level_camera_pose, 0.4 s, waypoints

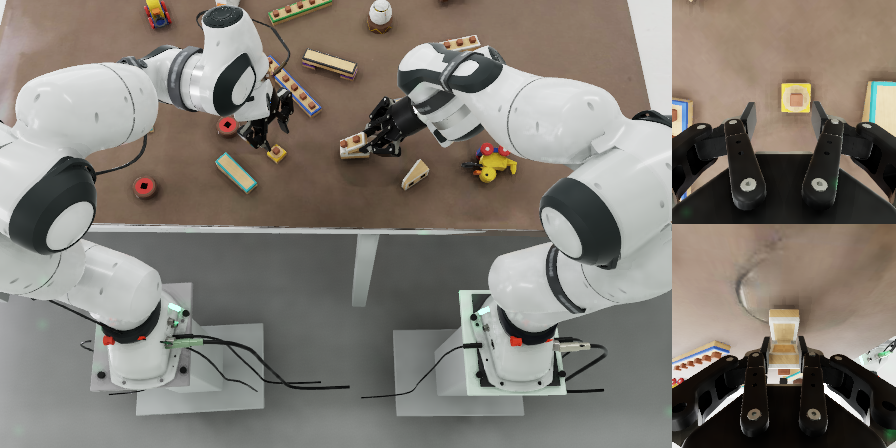R 60 1103 622, -66 75 -4, 6 0 -100, 32. L -133 1102 633, 16 98 -11, -65 2 -76, 55. Camera 1153, 0 93 36, 100 0 0
R515776406434575496506500400032 L467776408516598489435502424055

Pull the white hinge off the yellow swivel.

R514778404435576497507501400000 L454760409515598489435502424054
